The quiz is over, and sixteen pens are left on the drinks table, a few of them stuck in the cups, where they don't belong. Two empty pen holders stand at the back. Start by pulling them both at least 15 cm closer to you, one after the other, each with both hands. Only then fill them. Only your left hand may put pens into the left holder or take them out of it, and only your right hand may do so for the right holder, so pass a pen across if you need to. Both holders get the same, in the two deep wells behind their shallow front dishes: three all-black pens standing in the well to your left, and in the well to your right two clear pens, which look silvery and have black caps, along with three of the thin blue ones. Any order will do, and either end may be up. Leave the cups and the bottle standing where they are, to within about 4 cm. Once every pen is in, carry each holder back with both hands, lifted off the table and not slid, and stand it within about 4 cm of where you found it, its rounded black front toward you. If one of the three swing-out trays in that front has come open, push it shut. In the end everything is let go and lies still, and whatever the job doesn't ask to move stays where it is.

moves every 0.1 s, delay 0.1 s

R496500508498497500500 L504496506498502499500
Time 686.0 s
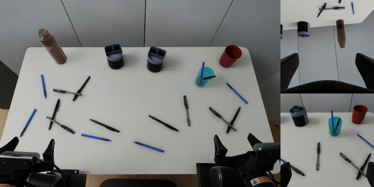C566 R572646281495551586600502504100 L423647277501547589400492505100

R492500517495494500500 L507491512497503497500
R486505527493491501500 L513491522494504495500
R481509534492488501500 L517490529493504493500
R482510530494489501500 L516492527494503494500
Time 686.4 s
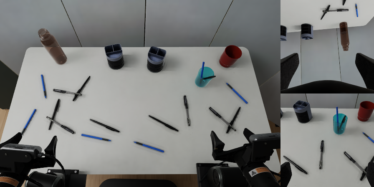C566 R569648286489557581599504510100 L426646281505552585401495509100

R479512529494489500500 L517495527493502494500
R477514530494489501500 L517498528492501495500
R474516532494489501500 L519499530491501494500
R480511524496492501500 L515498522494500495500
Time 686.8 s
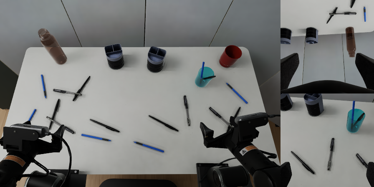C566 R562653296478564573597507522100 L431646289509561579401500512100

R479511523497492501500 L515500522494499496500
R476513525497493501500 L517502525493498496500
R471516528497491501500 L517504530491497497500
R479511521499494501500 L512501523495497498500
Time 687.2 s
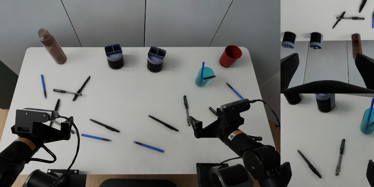C566 R555658303471568567594510532100 L436648296512569572401505511100

R479510522500495501500 L513503523495497498500
R475512524499494501500 L516506525493496498500
R469515527499493500500 L518508530492496499500
R477509521500495500500 L514505524494497499500
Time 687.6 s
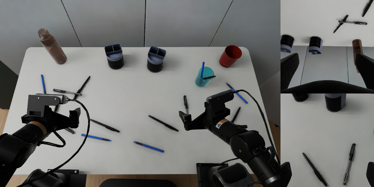C566 R547663310466571562592512537100 L440650303510575565400507507100

R476506523502497501500 L514506525495497499500
R473507527503497501500 L515508528494496500500
R468508531504496501500 L518511532493495500500
R476505524503498501500 L514507524496496500500
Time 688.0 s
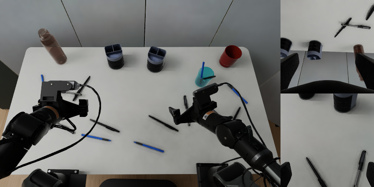C566 R539668316463572559590512542100 L445654311507581558400506503100

R476505524504498501500 L514509525497495500500
R473506526505498501500 L515509529497495500500
R468509530506498500500 L517512534496494501500
R476505524505499500500 L513508526497496501500
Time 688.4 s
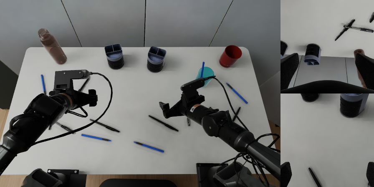C566 R531673323461571559589512544100 L449658320502585552400504497100

R475504524506499501500 L513509526498496501500
R472506526507499501500 L514511529498495501500
R467508530508499501500 L516514533498494501500
R475505524507500501500 L512510525499496501500
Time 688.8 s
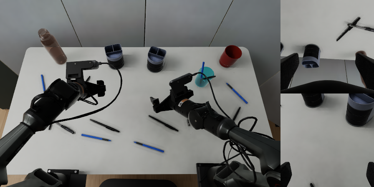C566 R522677330460569561588510546100 L454663328498588548400502492100

R475505523507501501500 L513509525499496501500
R472507525508500501500 L514510529500495501500
R467509528509500501500 L516513533500494501500
R475505522508500501500 L511511523500496501500
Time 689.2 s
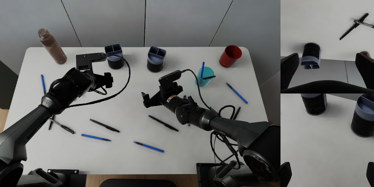C566 R513681337460565565588508546100 L458667337495588547401501487100

R474504522508500502500 L511511523500496501500
R472506524509501502500 L513512527501496501500
R466509527511501503500 L515514532501495501500
R475505521509501502500 L511510523501496501500
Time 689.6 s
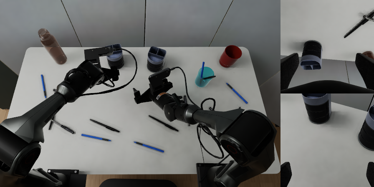C566 R505684344459559569588505547100 L462671346492588546402500483100

R475505521510502503500 L511511523501496501500
R472507523511502503500 L513512526502496501500
R466509526512502503500 L515514531503496501500
R475506519510501503500 L511511522502497501500
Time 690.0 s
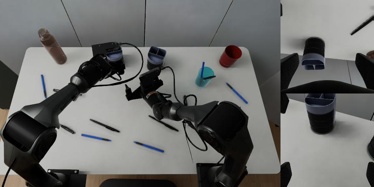C566 R496689350459552575589503546100 L466676355489588547402499479100

R475506519511501503500 L511511522503497501500
R473508522512502504500 L512512525503497500500
R468509524514502505500 L514514528504497500500
R478505517510502504500 L510510519503498500500
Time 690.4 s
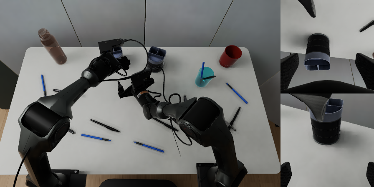C566 R487694357459542581589500545100 L470681363487586549403499476100

R482504515510502504500 L508509516503498500500
R484504516509502504500 L508508516503499499500
R484505516510502505500 L509508517503499499500
R486504514508502504500 L508508515503499499500
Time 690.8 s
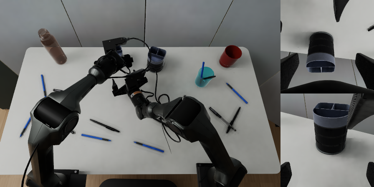C566 R481697362459533585590499544100 L472685368486586550403499474100

R491501510506502503500 L506505511
R493500509505501503500 L505504509
R495500509504501503500 L504504509
R496501509504501502500 L504504508
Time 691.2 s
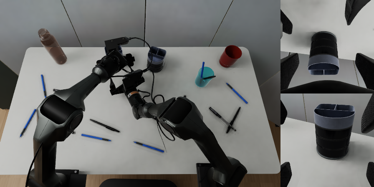C566 R478700364460528587591499542100 L474688371486585550404499474100

R496501509504501502500 L503505508
R496500509504501502500 L503504508
R496500509504501502500 L502504508
R497499508504500502500 L502502507
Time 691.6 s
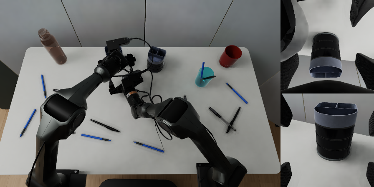C566 R476702366460526588591499542100 L475690372486585551403499474100

R499497506503500502500 L501501506
R500496505 L501499505
R500495505 L501498504
R500495504 L501498504
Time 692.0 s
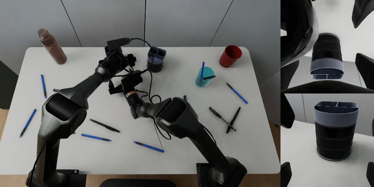C566 R476703367460525588591500542100 L475691373486585551403499474100

R500495504 L501498504
R500496503 L501498503
R500497502
hold
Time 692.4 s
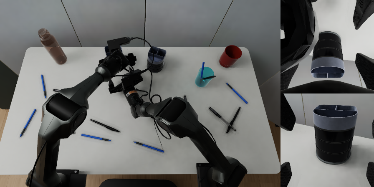C566 R476702368460523588591500542100 L475691374486585552403500474100

hold
hold
R498502506 L498502506
R496503513 L496504512501500500500
R493506522 L491508522
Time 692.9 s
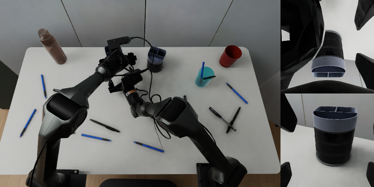C566 R475701369460522589591500541100 L476691375486584552404501474100

R491510528 L488511529
R489512532499499497500 L486510533
R489512533499499497500 L486509533
R490508529499499497500 L488506528
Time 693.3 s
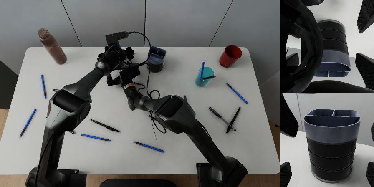C566 R473703379460520589591501541100 L473694386487583554404502473100

R492505525499499497500 L489503523
R494504518499498497500 L492502515
R495504513498499498500 L494502510
R497505507498499498495 L496502504498500501495
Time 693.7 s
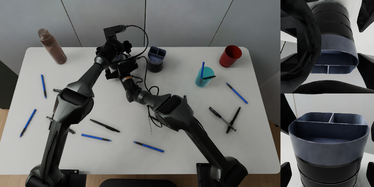C566 R470704388459520589591500541100 L470695394487583554404502473100

R498505502498499498495 L497502499498500501495
R499504499498499498492 L498502497498500501492
R499504499499500498492 L498501497498500500492
R499504499499500498492 L498501497498500500492
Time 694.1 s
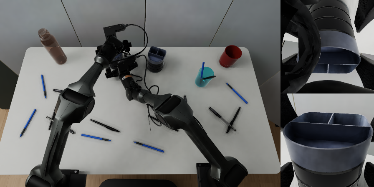C566 R470704389459521589591500542092 L470695395486583554404502473092

R499503499499499498492 L499501497498500500492
R499503499498500499492 L499501498499500500492
R500502499499500500492 L499500499499500500492
R500500500499500500492 L499500500500500500492
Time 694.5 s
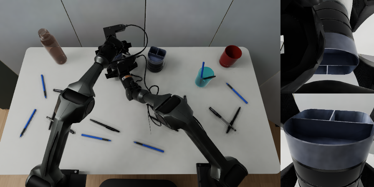C566 R469705389459522589591499542081 L469695395486584553404501473081

R500499500500500500492 L499500500500500500495
R500500500500500500495 L499500499500500500495
R500499500500500500495 L499500499500500500506
R500499500500500500506 L499500500
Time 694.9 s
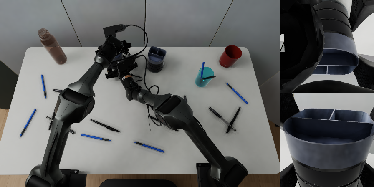C566 R469706389459522589591499542080 L469695395486584553404501473081

hold
R500496500 L500497500
R500493500 L500494499
R500488497 L499488497
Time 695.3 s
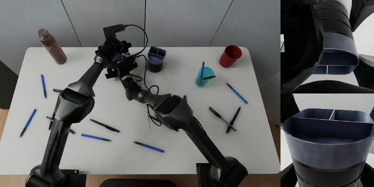C566 R469706389459522588591499542080 L469695395486584553404501473081

R499483495 L499483495
R497482486 L496482486
R494483478 L494483478
R493487469 L493487469
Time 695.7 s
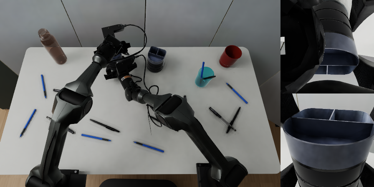C566 R468703385458525587590499543080 L468693391486585551404501472081

R493490465502501501500 L493490464
R497491477503502501500 L496491477503501501500
R497492476503502501500 L497491476503502501500
R497492472503502501500 L496492472503502501500
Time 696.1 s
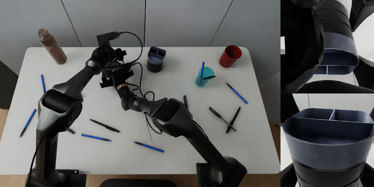C566 R465702374458525587590500544080 L464692380486586550404501471081

R498493477503502501500 L497492477503502501500
R497493474503502501500 L496492474503502501500
R497493470503502501500 L495492470503501501500
R498493476503502501500 L497492476
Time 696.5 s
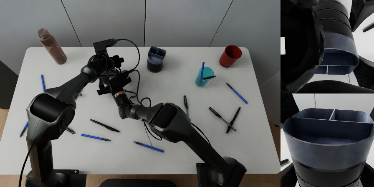C566 R462702364457525587590500544080 L462692370486585550404501471081

R497494474503502501500 L496493474
R497495472503502500500 L495494473
R499495477502502500500 L497494477
R500496480 L498495480
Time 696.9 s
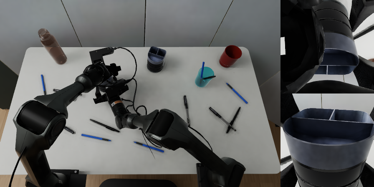C566 R459702354457524587590500544080 L459692360485585551404500471081

R501496483503502500500 L498495483
R500497483503502500500 L498495484
R502496489502502500500 L500495490
R503500494502502500500 L501498494
